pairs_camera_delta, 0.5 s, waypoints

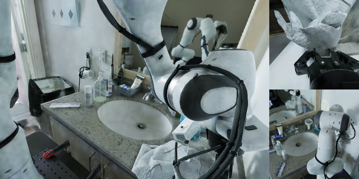R 236 252 348, 12 96 24, 65 -26 72, 50. Camera 403, 11 -92 -39

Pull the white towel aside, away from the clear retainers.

position x=+4 y=+8 z=+1 rotation rx=+0.6 ry=-0.6 rz=-0.3 grip=+1
